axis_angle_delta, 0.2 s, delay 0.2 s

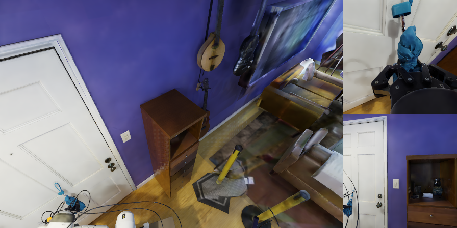R 407 459 -599, 94 -13 -33, -3 -96 28, 56. Camera -163 -228 856, 66 -20 -72, -29 -96 0

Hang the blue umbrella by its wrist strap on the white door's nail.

position: 2.7 1.7 -1.1; rotation: 0.30 -0.83 0.46 12.4; gripper: 1.8
